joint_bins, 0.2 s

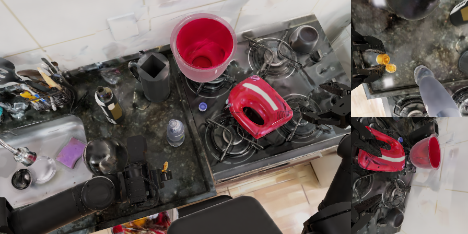R joints 7 -10 -46 -130 27 50 88, 375 -444 301, 75 30 -59, 38 -92 1, 95. L joints -64 56 -95 -133 134 13 64, 270 61 175, 13 -26 -96, -14 -96 24, 27. Camera 156 45 1170, 28 -8 -95, -28 -96 0

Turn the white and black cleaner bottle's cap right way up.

128 128 128 128 128 128 128 255 134 138 123 117 89 127 113 0
